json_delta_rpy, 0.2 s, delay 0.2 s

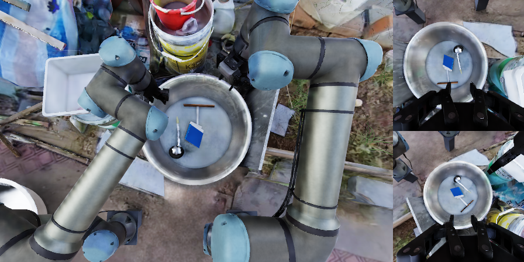R 600 -180 622, -6 15 -99, 69 72 7, 46. L 575 82 507, -3 -12 -99, 14 98 -13, 49. Camera 314 -74 1202, 19 0 -98, 0 -100 0

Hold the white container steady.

{"right": {"position": {"x": -0.2, "y": 55.1, "z": -7.0}, "rotation": {"roll": 4.0, "pitch": 2.9, "yaw": -2.8}}, "left": {"position": {"x": 4.4, "y": 44.5, "z": 15.6}, "rotation": {"roll": 0.1, "pitch": -0.3, "yaw": 1.4}, "grip": 0.57}}
